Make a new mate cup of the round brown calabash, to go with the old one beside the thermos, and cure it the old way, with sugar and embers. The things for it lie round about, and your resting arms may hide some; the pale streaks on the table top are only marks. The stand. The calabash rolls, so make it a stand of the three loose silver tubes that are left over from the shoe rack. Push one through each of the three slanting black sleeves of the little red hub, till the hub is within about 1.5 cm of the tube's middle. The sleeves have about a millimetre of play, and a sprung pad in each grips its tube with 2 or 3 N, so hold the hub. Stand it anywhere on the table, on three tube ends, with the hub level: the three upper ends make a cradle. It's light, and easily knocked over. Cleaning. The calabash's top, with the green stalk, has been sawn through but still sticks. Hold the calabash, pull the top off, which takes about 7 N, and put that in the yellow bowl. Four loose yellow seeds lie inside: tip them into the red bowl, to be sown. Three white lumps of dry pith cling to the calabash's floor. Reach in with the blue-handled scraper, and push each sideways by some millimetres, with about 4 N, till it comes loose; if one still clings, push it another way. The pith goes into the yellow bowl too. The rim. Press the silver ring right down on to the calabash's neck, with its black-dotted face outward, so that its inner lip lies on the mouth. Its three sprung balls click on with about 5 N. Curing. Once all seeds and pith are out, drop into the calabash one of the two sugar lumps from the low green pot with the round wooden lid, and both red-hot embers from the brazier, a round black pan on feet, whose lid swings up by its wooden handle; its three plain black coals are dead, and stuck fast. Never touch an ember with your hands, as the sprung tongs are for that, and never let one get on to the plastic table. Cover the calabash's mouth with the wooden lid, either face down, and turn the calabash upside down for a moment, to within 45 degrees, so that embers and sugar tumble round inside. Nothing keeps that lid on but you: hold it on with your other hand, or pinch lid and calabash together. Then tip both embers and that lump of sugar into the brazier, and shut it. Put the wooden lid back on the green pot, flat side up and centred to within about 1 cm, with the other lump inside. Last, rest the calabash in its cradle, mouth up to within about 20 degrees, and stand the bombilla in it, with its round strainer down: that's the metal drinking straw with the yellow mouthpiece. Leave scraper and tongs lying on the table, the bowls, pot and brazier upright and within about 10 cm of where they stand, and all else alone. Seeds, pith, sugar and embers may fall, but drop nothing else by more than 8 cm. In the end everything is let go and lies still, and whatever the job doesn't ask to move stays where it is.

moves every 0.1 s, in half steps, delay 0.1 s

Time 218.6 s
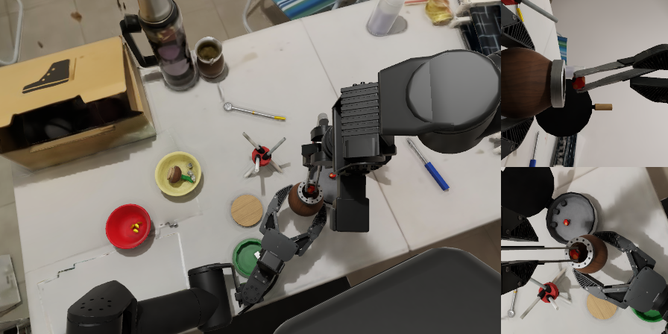C571 R531656308500599517400500502024e607549302 L534688302553496585585500447080e440643228

R502504501500500500505
hold
hold
hold
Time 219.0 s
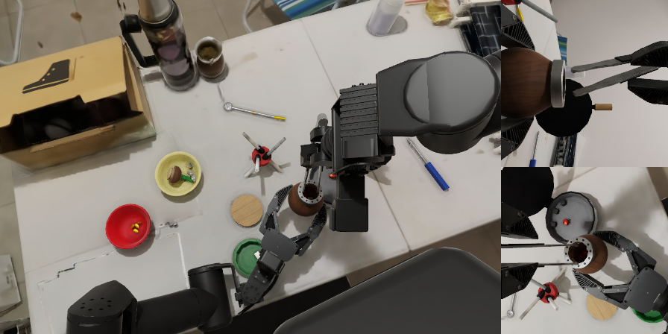C571 R531656308500599517400500502030e607549302 L534688302553496585585500447080e440643228

hold
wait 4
R507488506500502500500
R515476513500506500500
R531478528500512500500
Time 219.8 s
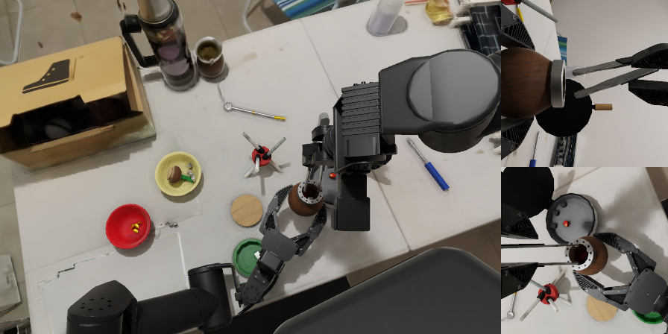C571 R532655308501599517400500503030e608549301 L534688302553496585585500447080e440643228

R545486538502516501500
R554504545502518501500
R554518543500516500500
R542520533500512500500
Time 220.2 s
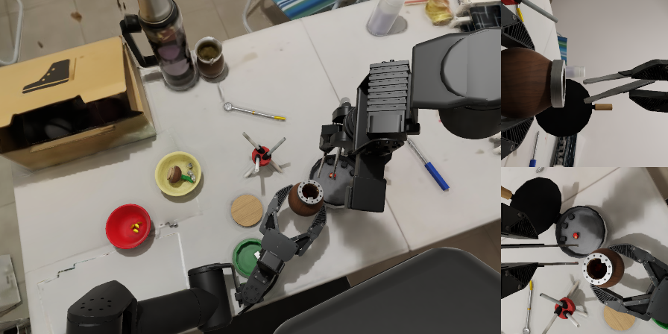C571 R541654315502598517401500513030e617550298 L534688302553496585585500447080e440643228

R537530530500508500500
R537544531500506500500
R532542526
R525550516
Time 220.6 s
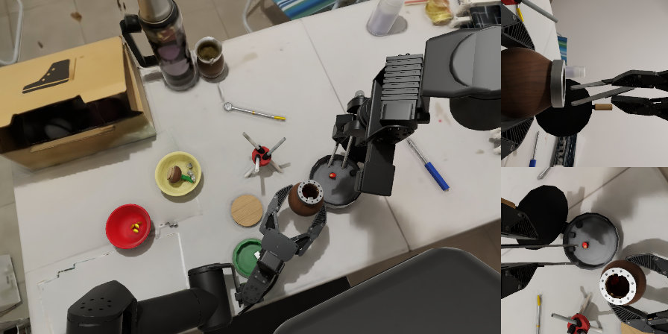C571 R548661322503598518402500519030e621554297 L534688302553496585585500447080e440643228

R519558514
R520558510
R513534504
R506528502
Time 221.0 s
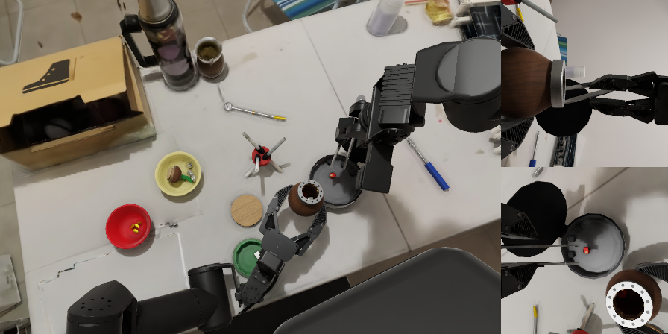C571 R552670325503598517402500519030e621558299 L534688302553496585585500447080e440643228

R501530502
R506532502
R504528499
R504522501
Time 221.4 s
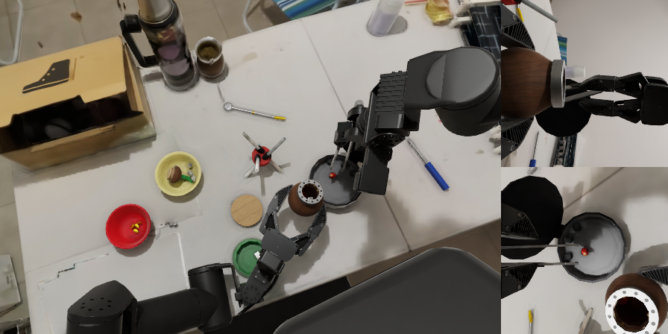C571 R552676325503598517402500519030e619560300 L534688302553496585585500447080e440643228

R502518501
R502516501
R502516501
R504516501
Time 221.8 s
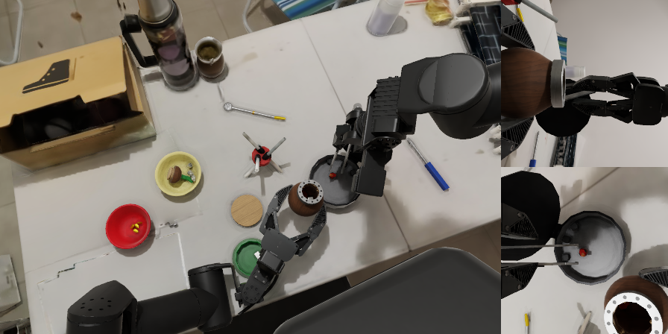C571 R553679326503598517402500519030e618561301 L534688302553496585585500447080e440643228

R502512501
R502506501
hold
hold
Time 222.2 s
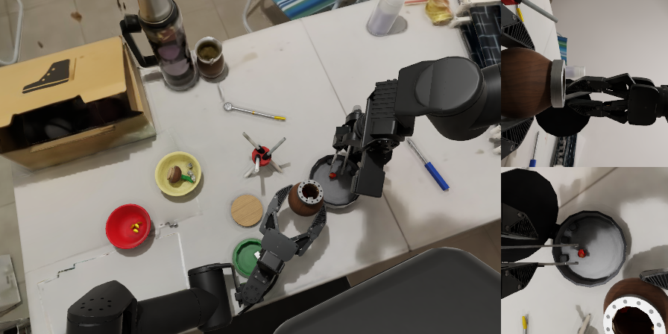C571 R553681326504598517402500519030e617562302 L534688302553496585585500447080e440643228

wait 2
R500518500
R500536500
R503542497
R505538497
R502530499
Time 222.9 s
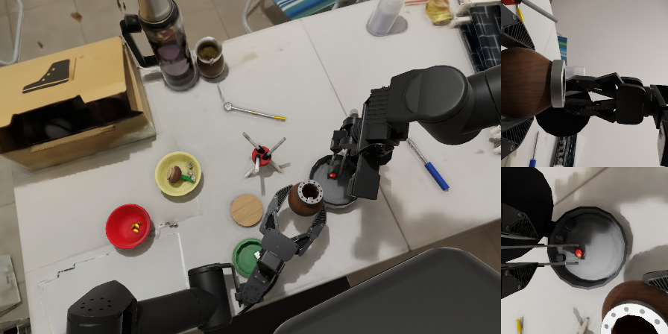C571 R553687326503598517402500519030e615564304 L534688302553496585585500447080e440643228

R502522499
R501514498
R500510500
R499506502499502502484
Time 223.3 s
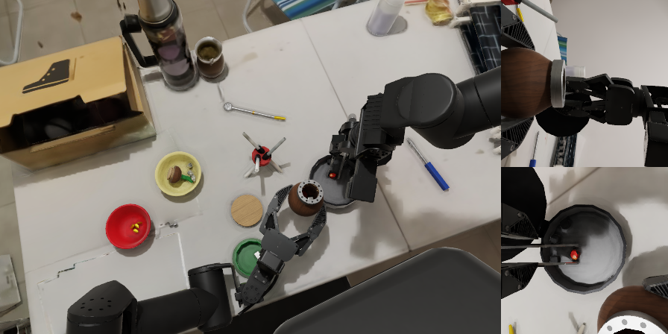C571 R553691326504598517402500519030e613566305 L534688302553496585585500447080e440643228

R499502502499502502484
R500500500500500500487
R501500498500500500490
R500500500500500500490
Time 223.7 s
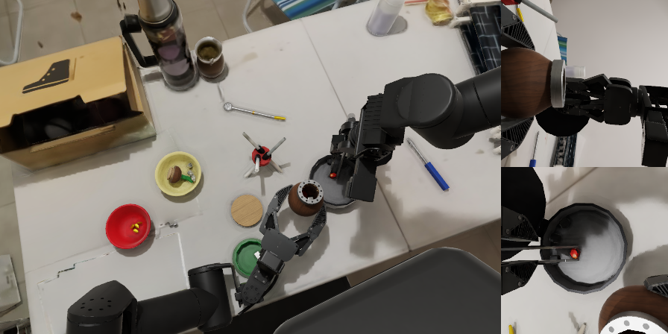C571 R553692326503598517402500520025e614566305 L534688302553496585585500447080e440643228

R500500500500500500490
R501460498
R501420498
R494436505
R494476507
hold
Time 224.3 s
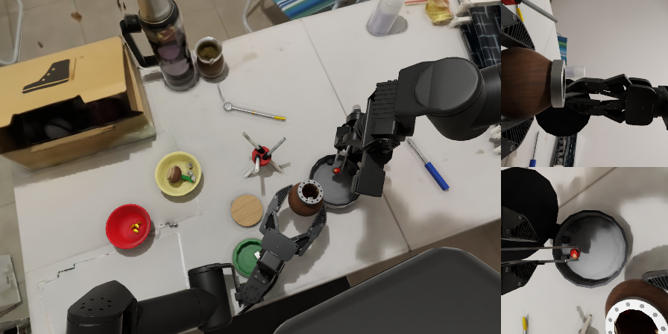C571 R553682326503598517402500519025e617562302 L534688302553496585585500447080e440643228

hold
R492454491
R484408483
R464388481
R455390476
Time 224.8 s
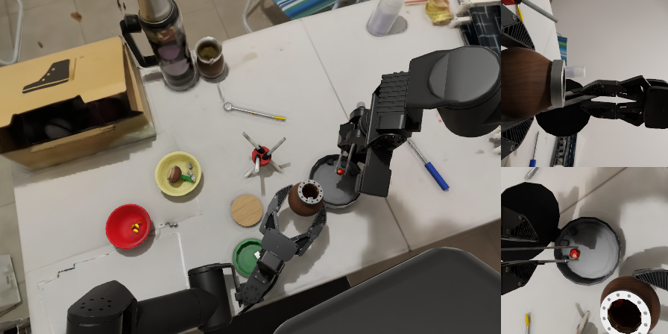C571 R552672323504599516402501520025e619558299 L534688302553496585585500447080e440643228

R445412461
R435430450
R445460453
R460480467
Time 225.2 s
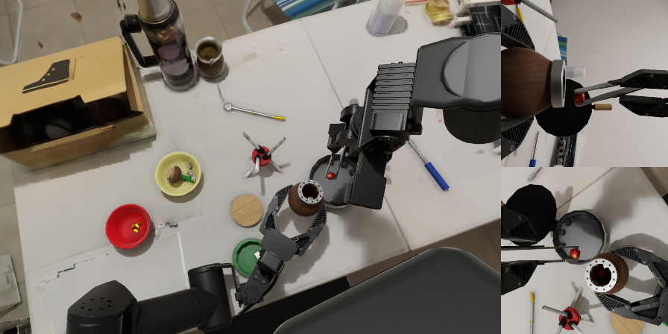C571 R542656314503599516402500521025e617551298 L534688302553496585585500447080e440643228

R472494475
R478496477
R480496482
R484496485
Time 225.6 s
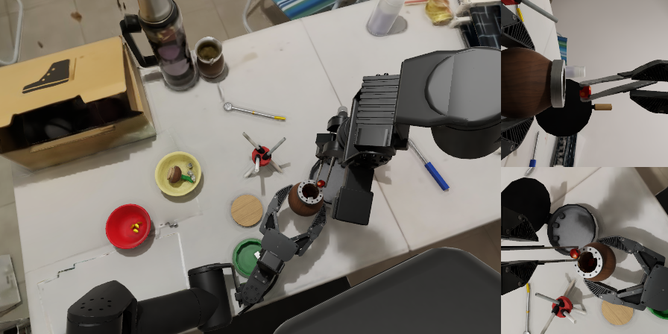C571 R537654310503598517402500520025e611548300 L534688302553496585585500447080e440643228

R487498488
R487498488
R487498488
R487498486
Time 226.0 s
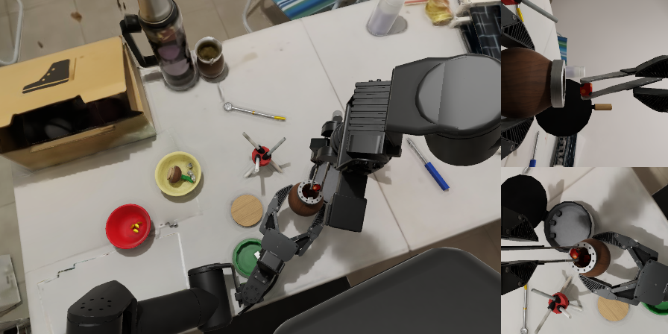C571 R534654308503598517402500520025e608548301 L534688302553496585585500447080e440643228

R492498491
R497498495
R499500498
hold
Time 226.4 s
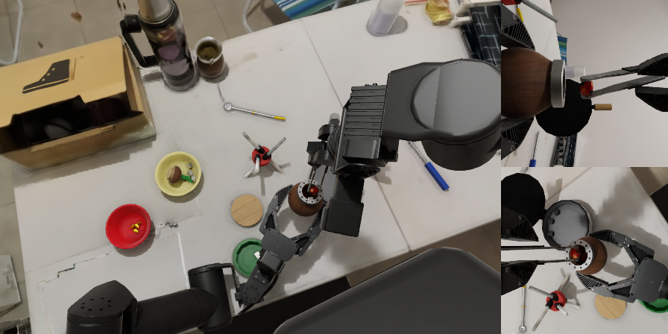C571 R533654306503598517402500520025e607547301 L534688302553496585585500447080e440643228

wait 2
R498504501
R495510503
R496514505
R496514507
R498510506
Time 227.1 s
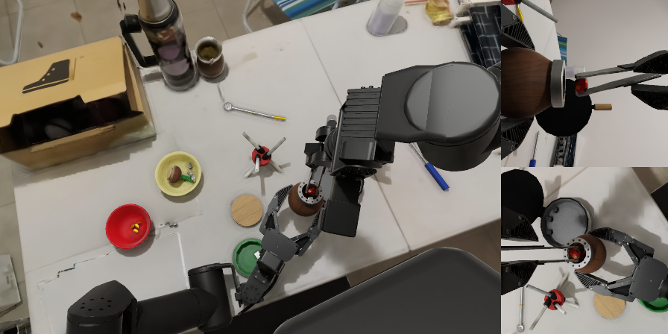C571 R532655307503598517402499519025e606548302 L534688302553496585585500447080e440643228

R501504504500500500514
R501502502500500500505
hold
hold
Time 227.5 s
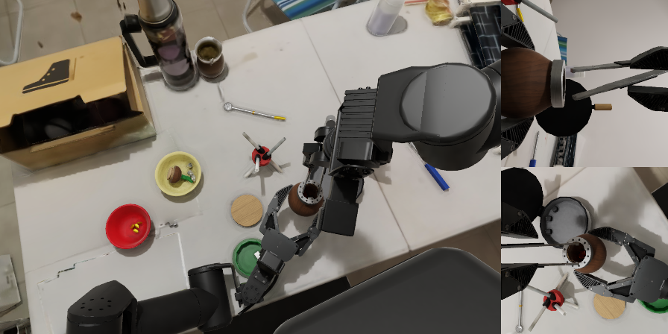C571 R532656307503599517402500519031e605548303 L534688302553496585585500447080e440643228

hold
hold
hold
hold
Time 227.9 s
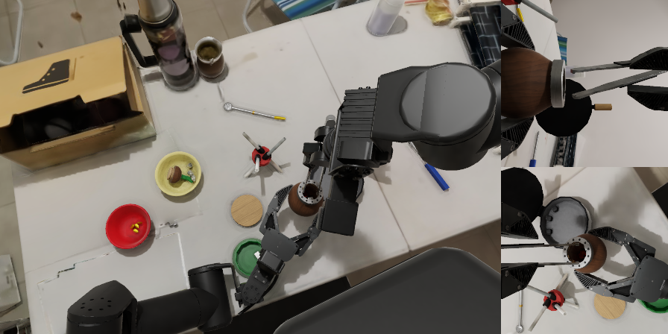C571 R532656307503599517402500519030e605548303 L534688302553496585585500447080e440643228

hold
hold
hold
R502488507499504502500
R504474514496508505500
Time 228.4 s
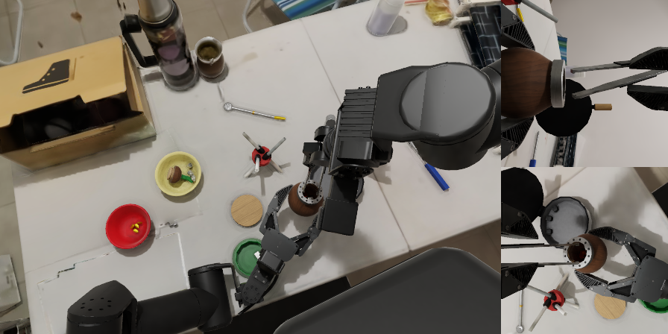C571 R533656307503599517402499520030e606549302 L534688302553496585585500447080e440643228

R508478529495518511500
R509488540496524515500
R514500546492528519500
R517506551490532520500
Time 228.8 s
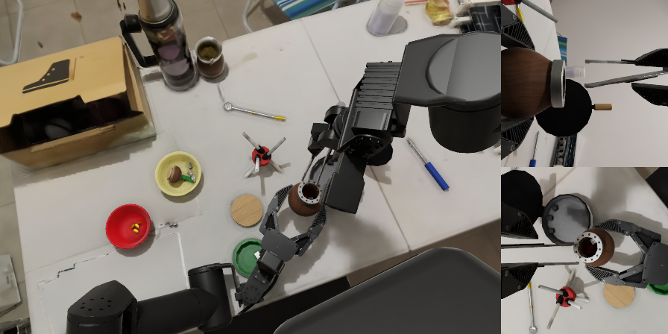C571 R534653313496599513406492532030e614551300 L534688302553496585585500447080e440643228

R520510554488534521500
R518512551488532521500
R520512554490534520500
R518510551490534520500
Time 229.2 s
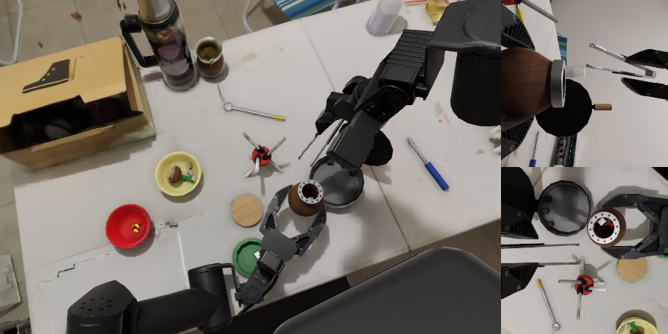C571 R537655324483598508418482554030e625559296 L534688302553496585585500447080e440643228

R518510551488532519500
R518512553488532521500
R518512553489532522500
R518510553490532520500
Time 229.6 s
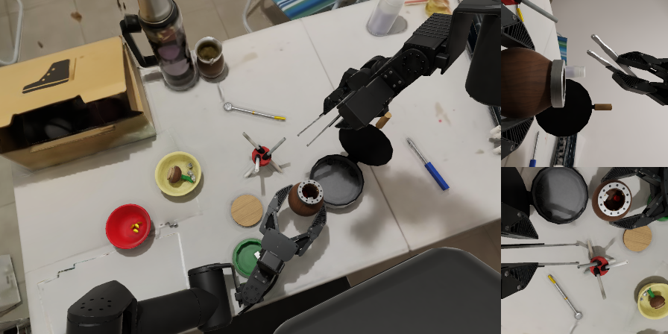C571 R541657335471595505435476573030e632566292 L534688302553496585585500447080e440643228

R518508553490532520500
R515508554490532520500
R518508553489532522500
R518508553489532522500
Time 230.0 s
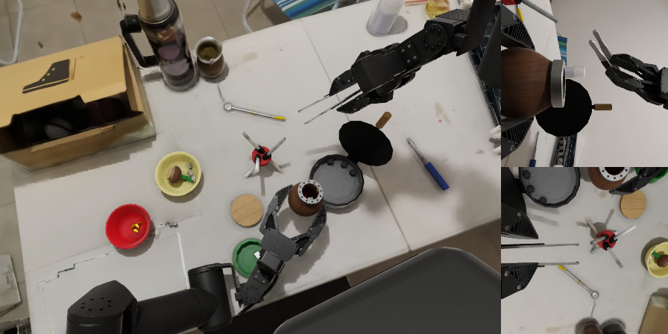C571 R544659345458590507458474587030e635570290 L534688302553496585585500447080e440643228

R519510556490532520500
R517510555490532520500
R517518555490532520500
R518528553490532520500
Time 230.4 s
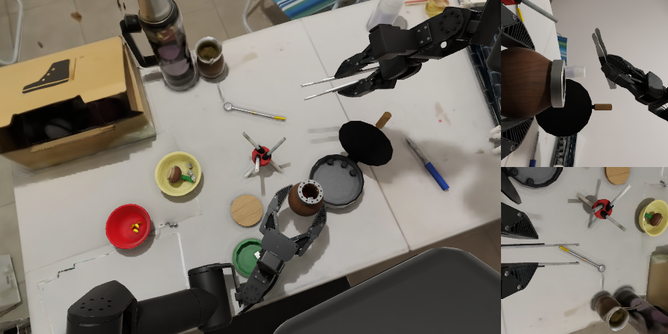C571 R547661357446584512483476596030e636574290 L534688302553496585585500447080e440643228

R518544547491528518500
R515556542491524516500
R511552532492520512500
R511554528493518510500
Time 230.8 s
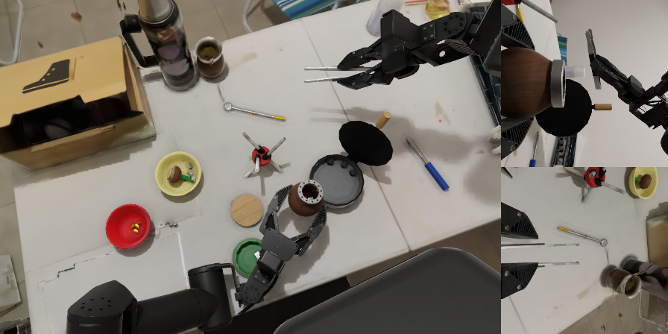C571 R551671367438577519508482598030e633578293 L534688302553496585585500447080e440643228

R508558531492518512500
R511566532492520512500
R511568532492522512500
R512568531492520512500
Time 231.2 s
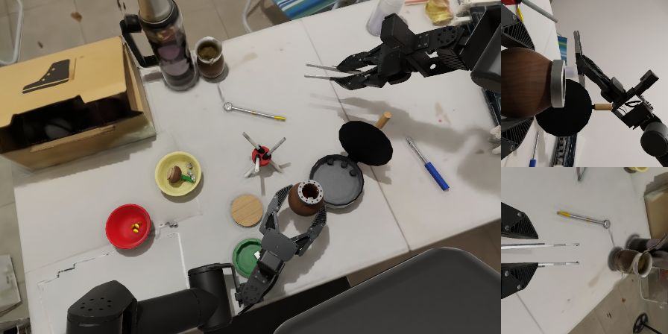C571 R552681374435572524522487597030e629584297 L534688302553496585585500447080e440643228

R509568532492520512500
R511570528492518512500
R507572525493516510500
R508568521493516508500
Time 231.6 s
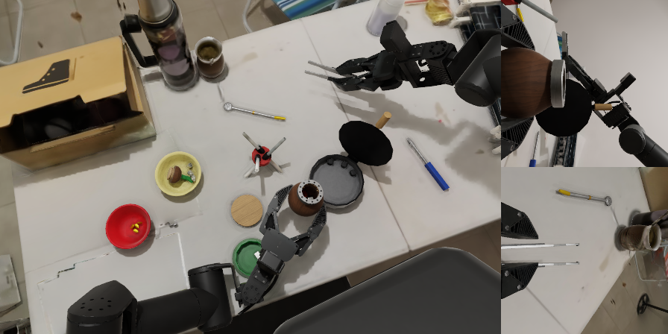C571 R555695382432567531538495593030e621595300 L534688302553496585585500447080e440643228

R501542511496510507500
R500534506499504504500
R498534508499504504500
R496536505
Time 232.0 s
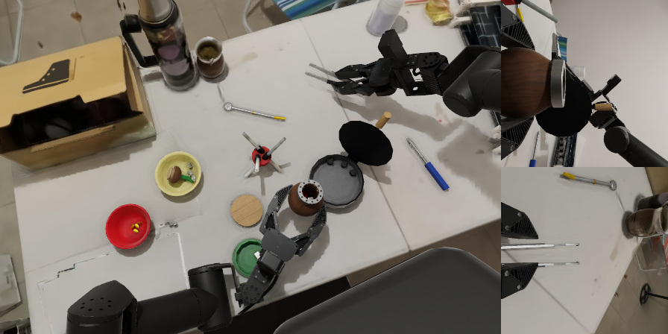C571 R556703384432565533542498591030e617602301 L534688302553496585585500447080e440643228

R497530503497502503500
R498520506
R498516501
R496514501
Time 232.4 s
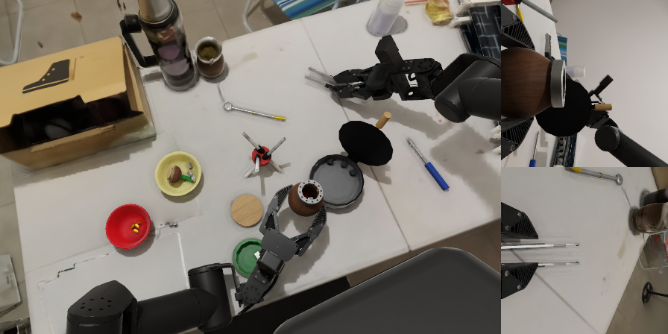C571 R557709384431565533544500590030e612608301 L534688302553496585585500447080e440643228

R494514500
R494514500
R494512500
R496508501
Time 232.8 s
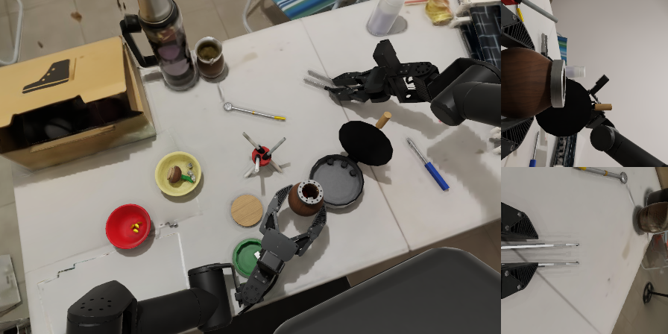C571 R557712384431565533544500590030e610612301 L534688302553496585585500447080e440643228

R496502501
hold
hold
hold
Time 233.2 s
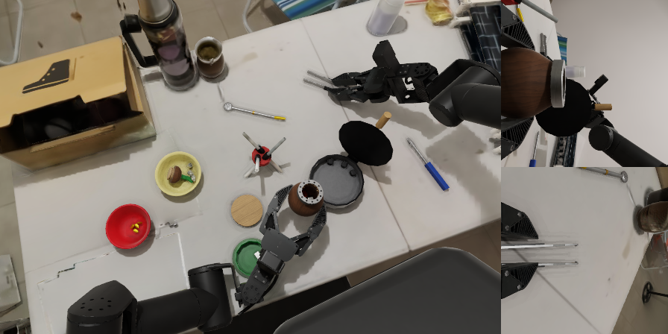C571 R556712385431564534544500590030e609613301 L534688302553496585585500447080e440643228

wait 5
R500500500500502500520 L480476503
R500500500500502500520 L463452504
R500500500500500500515 L454444507
R509456490502500501540 L448434508
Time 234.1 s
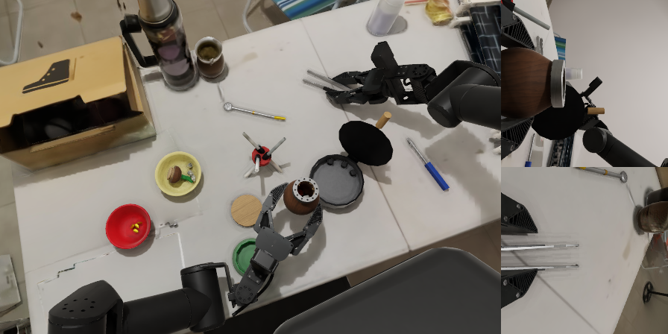C571 R556713384431564533544501590049e612609300 L529681302553496585585500447080e432638227

R514414479502502501540 L440424507
R505386476500504500540 L426426510
R485382473500504500533 L422432509
R472394475501504502521 L426452510
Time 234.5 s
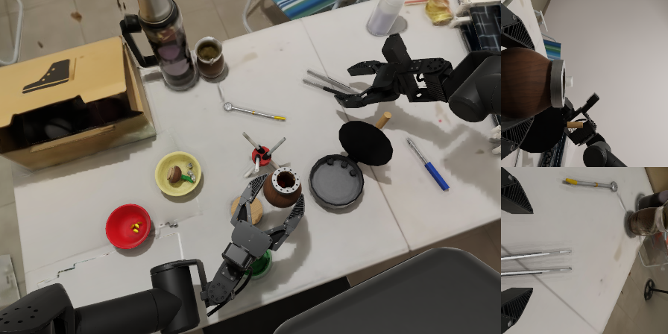C571 R557699379433566534546501589092e623597299 L517669303553496585585500447080e421629225

R475410480501504502511 L433462508
R476424476 L438470507
R483448487502502501500 L459482505
R483450487 L457482506
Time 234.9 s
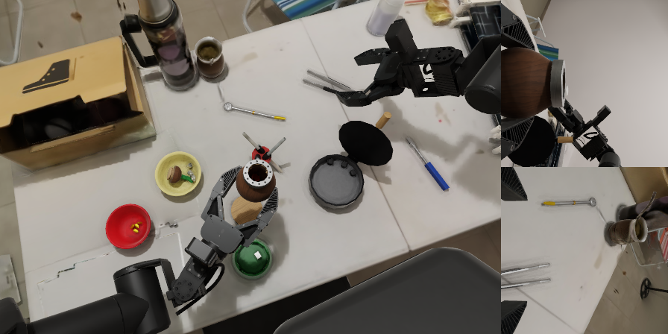C571 R553683374434566536548501588108e632586294 L505662305553496585585500447080e412620220

R481442478500504500500 L444478505
R476428476 L431474509
R467436470502506501500 L431472507
R461446464502506501500 L429472508
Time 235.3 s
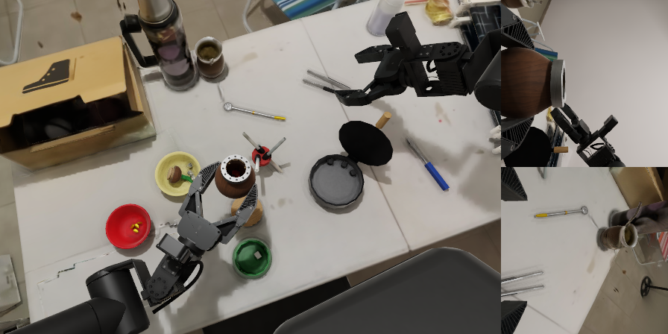C571 R549674369436567537551501586108e637582289 L494658305553496584585500447080e408614216

R460456457500504500500 L431474509
R459470455500506500500 L435474508
R452482449500508500500 L433474508
R452490442498506499500 L431474507
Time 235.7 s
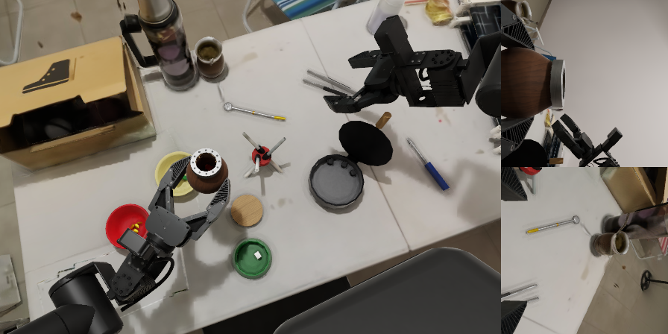C571 R542668360439568540556501583108e639581287 L481653307554496584584499446080e404607210

R452494442498506499500 L457484504
R450498442499506498500 L482494503
R449502437499506498500
R467502457
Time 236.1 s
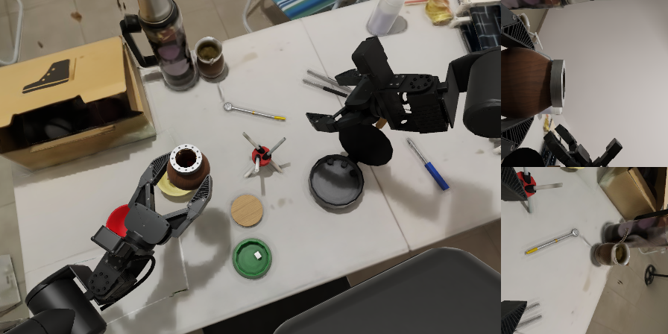C571 R532667348443570544561500579108e637580289 L474651307553496585585500447080e403604207

R467508457498502499500
R464512452498506499500
R451516434496504499500
R471512456
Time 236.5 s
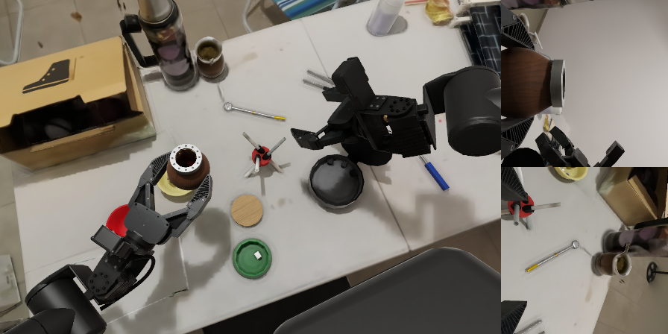C571 R525669339446571546564500576108e632581294 L474651307553496585585500447080e403604207

R471512456496504499500
R466514453499508498500
R451518434496504499500
R469512458
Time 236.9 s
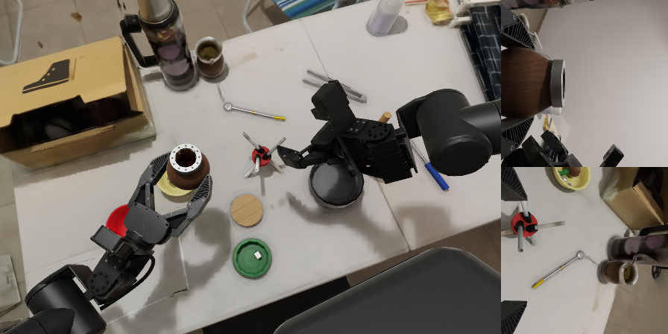C571 R519671331449572547567500574108e626582299 L474651307553496585585500447080e403604207

R470512460498504499500
R463514454499508498500
R451518434496504499500
R469512458
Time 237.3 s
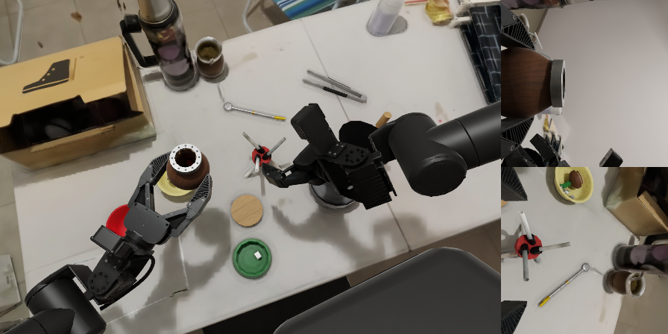C571 R512674323452573548570500571108e617586304 L474651307553496585585500447080e403604207

R469512456496504499500
R464514452499508498500
R451516438496506499500
R471512458
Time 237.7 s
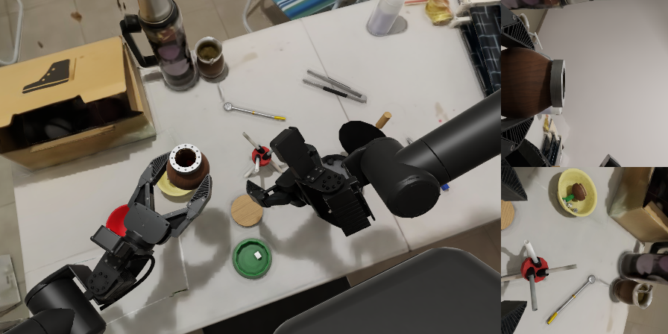C571 R506677313455574549573500568108e606592309 L474651307553496585585500447080e403604207

R473520465498504499500
R469534464499508498500
R463536454
R475548466498504499500
